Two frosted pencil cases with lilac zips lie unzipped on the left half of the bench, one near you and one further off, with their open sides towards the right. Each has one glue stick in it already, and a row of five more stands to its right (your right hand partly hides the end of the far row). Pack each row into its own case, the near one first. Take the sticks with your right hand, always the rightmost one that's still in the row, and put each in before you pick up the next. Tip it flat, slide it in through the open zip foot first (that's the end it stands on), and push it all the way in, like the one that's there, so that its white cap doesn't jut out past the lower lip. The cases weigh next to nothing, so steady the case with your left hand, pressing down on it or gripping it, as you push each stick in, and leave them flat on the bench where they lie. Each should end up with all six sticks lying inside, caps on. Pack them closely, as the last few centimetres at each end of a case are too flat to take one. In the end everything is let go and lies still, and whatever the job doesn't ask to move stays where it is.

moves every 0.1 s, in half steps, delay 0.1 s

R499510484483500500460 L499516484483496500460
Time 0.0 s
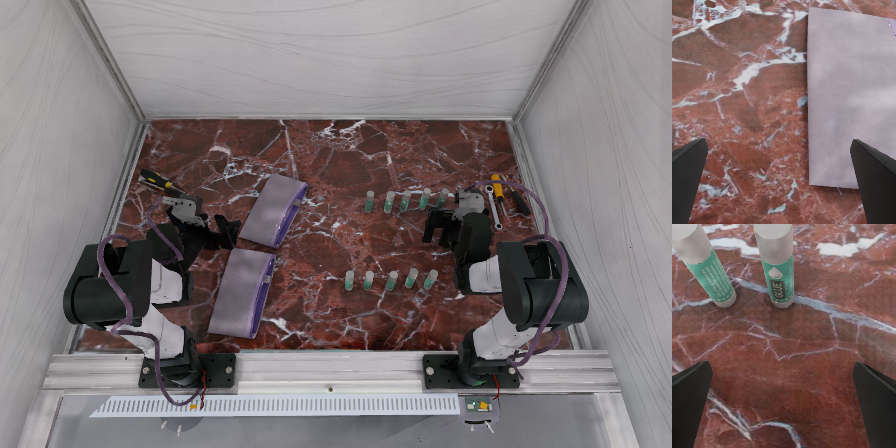C560 R574729386495538593600508502089 L433719381533516593594484470089

R498522466466498499460 L498532472466492499460
R498526455452498499460 L497536465460492499460
R497520456448498497485 L497536467462492497460
R494490462446496496490 L503526459453490497460
R493472457442496494500 L504508452448486497469
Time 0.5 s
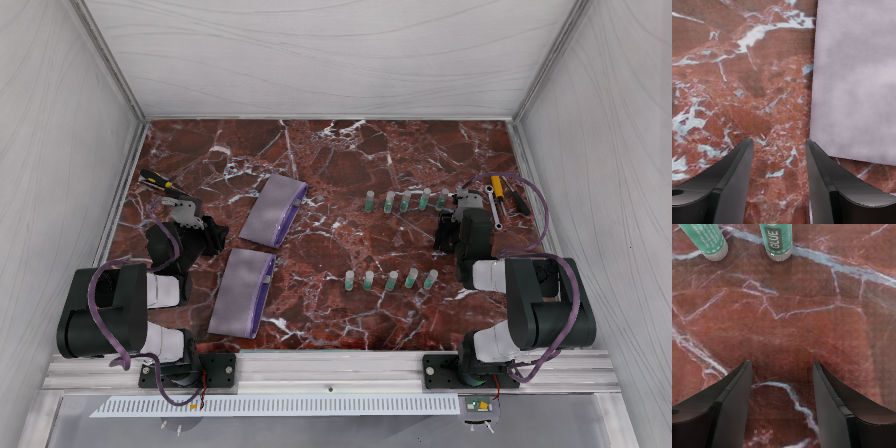C560 R574733380495556583600508500037 L431724376529531591595479477020

R489448453442494494500 L507470449449484499490
R487436452444494493500 L506456445449482499500
R489448439438494493500 L505476432441480498500
R489458428435496492500 L507494420434478497500
R491462423434496491500 L507504414432478495500
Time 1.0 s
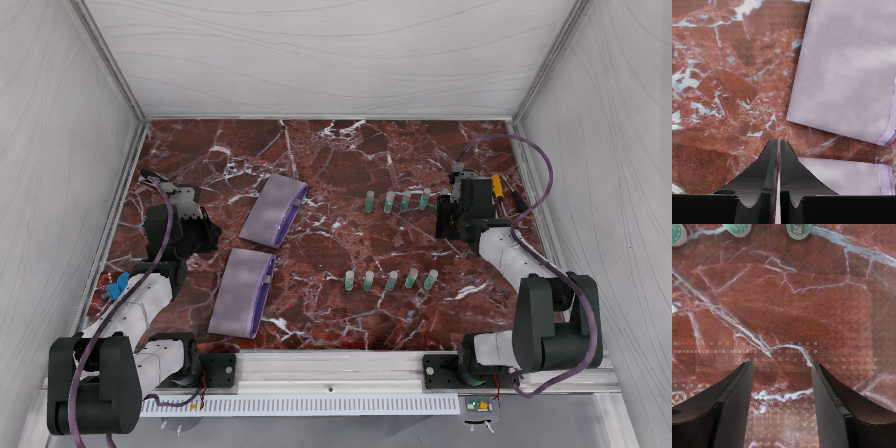C560 R571721377493577564600508502037 L433714370522550584596475489000

R491468421432496490500 L507498414436478497500
R491468418428498488500 L508498418439478497500
R492462416428500488500 L509500420442478497500
R492446416428500488500 L511508424444478496500
R494434415430502487500 L509516425442480497500
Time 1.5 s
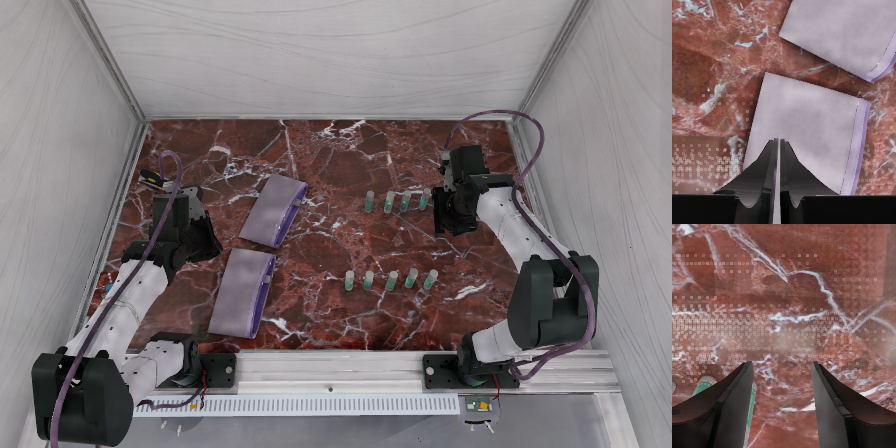C560 R568713368494594533600505504037 L436713358516575564596472508000

R491424418430502487500 L511526430442480497500
R490418419431502485500 L512526434445482497500
R489430430435500487500 L512526442449482499500
R488440440439500488500 L511524448452482499500
R487480449451498492500 L508520462460486499500
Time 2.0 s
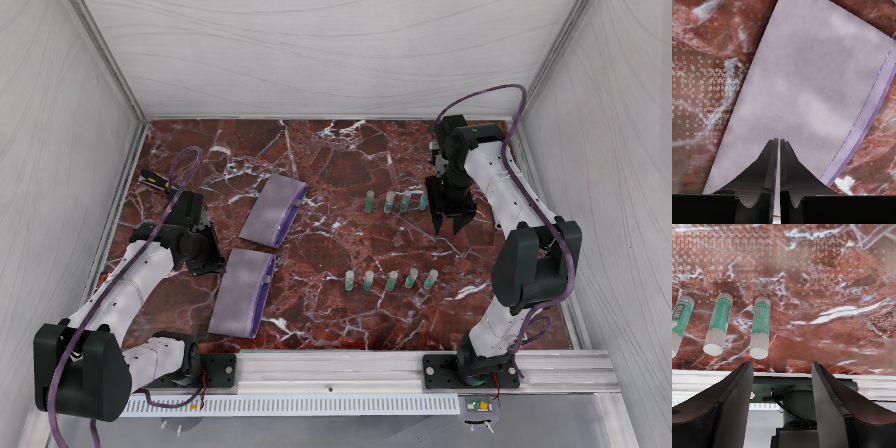C560 R563701363498600501600502504037 L438719347513592537593476527000

R486514456460496496500 L506516472467490500500
R486540444463496499500 L506506483480494499500
R486548439462496500500 L506496492489496500500
R490542446467496500500 L506488497
R490538454470496501500 L506488500
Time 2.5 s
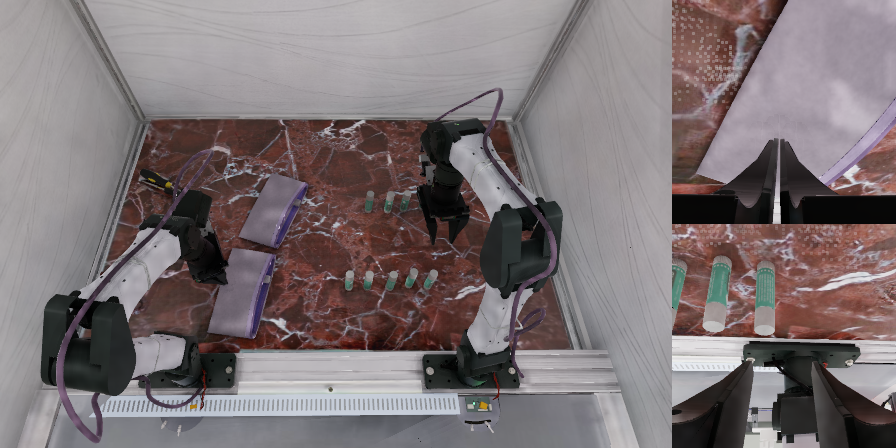C560 R561705357500598481600501506037 L438723343511597522592482535000

R493532460473498501500 L506488500
R494528462473498501500 L506488500
R494526462475498499500 L504490499
R497516467479496501500 L501496499
R498512469480496499500 L500500497
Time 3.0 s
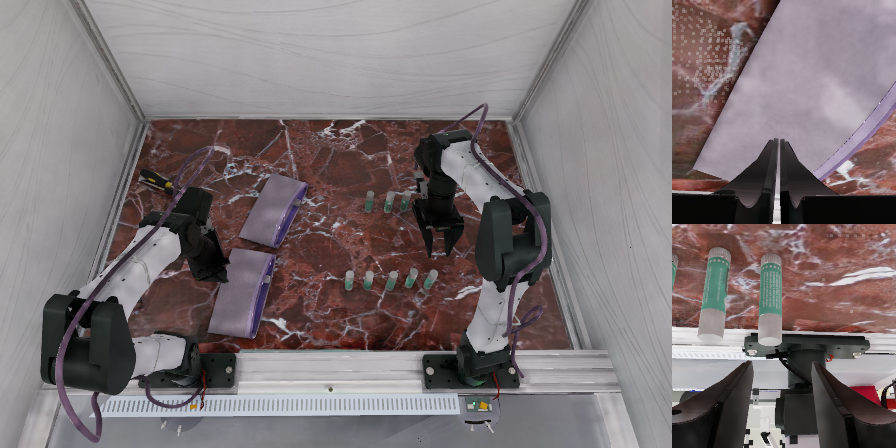C560 R560711353500596471600502506037 L439721344511597522592482535000

R499510470480496499500
R500512467479496498500
R500514465479496498500
R500512465479496498500
R498508469480496499500
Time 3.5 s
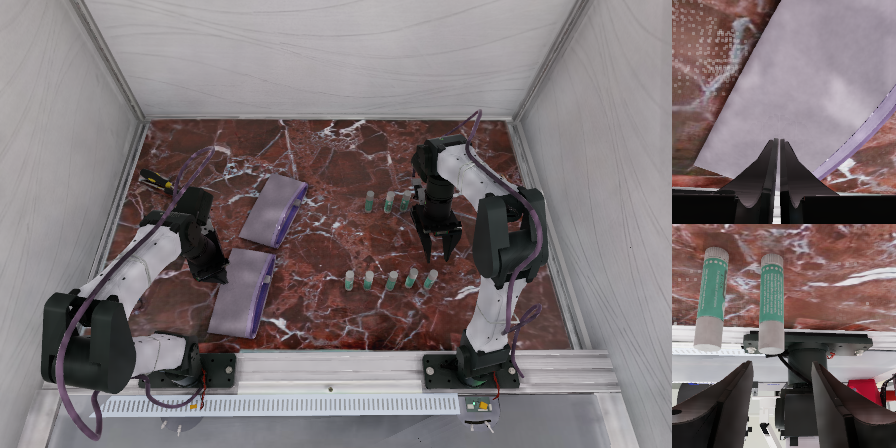C560 R560714351501594466600502507037 L439721343511597520592483536000

R499502473483498500500
R499500476484498498500
R499496476486496500500
R501496475486496500500
R502496476486498500500
R502494476486498500500
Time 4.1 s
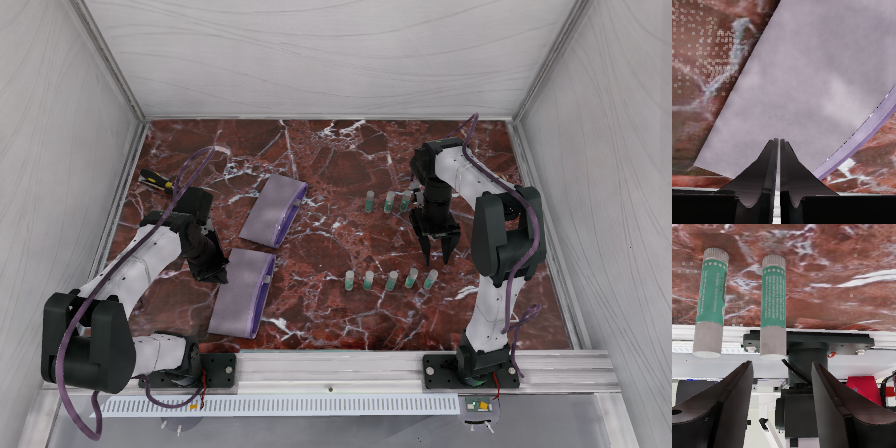C560 R560716350501593463600502507037 L439721343511597520592483536000

R502494482487498498500
R502492484492498500500
R502494490
R502494496
hold
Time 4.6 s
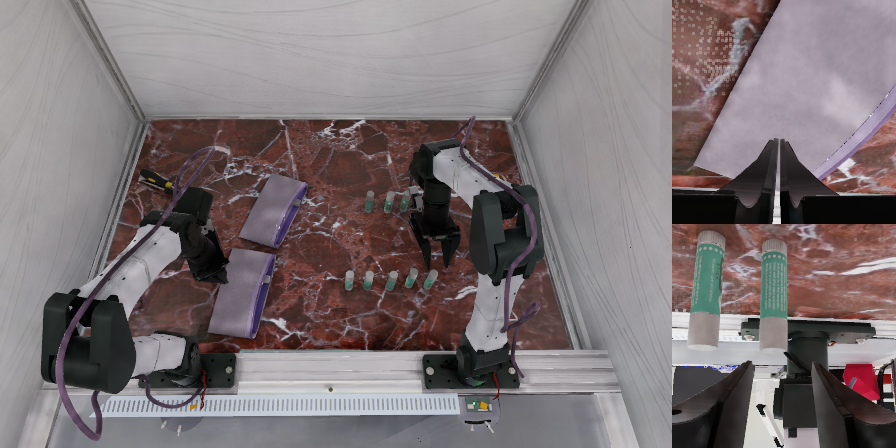C560 R560715347502591458600502509037 L439721343511597520592483536000

hold
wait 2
R494502500503506497500 L501508504503500500500
R487504495502510496500 L501516507504500499500
R486506497502508496500 L501522507
R483508500503506497500 L500532500
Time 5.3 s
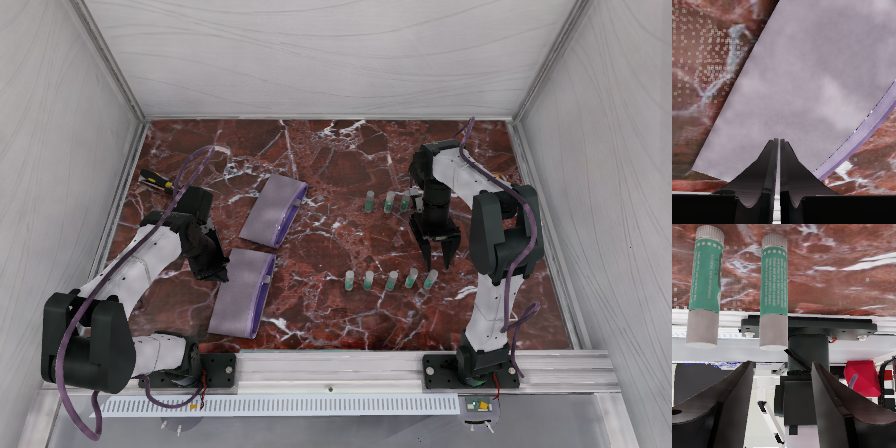C560 R560715346502590457600502508037 L439721345511597523592481535000

R489522505507504499500 L499538490
R493538507508504500500 L496542484494500500500
R494544508508504500500 L496540484494500500500
R494544511508504500500 L498538486
R494536514508504500500 L498534486
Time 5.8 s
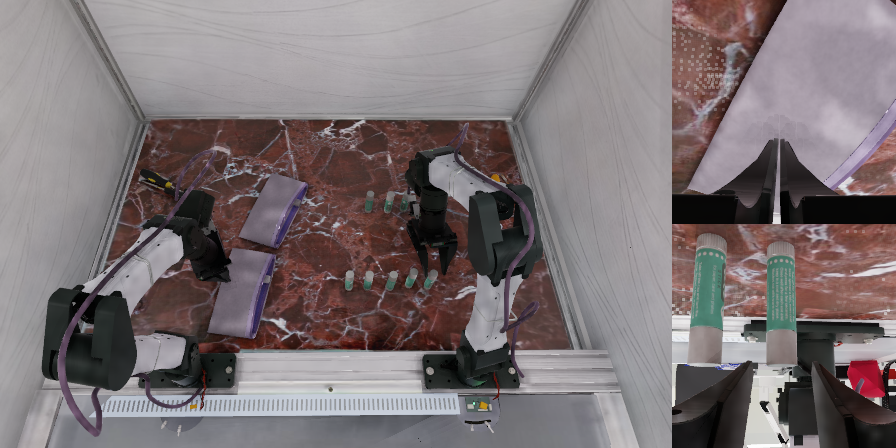C560 R559719344502590456600501508037 L439725346511596524592480535000

R494532511507504499500 L498532486494498500500
R495526510504504499500 L498530486494498500500
R495520510 L496530484493500501500
R495516510503504500473 L498532483493500501500
R496514507504504499473 L496532482493500501500
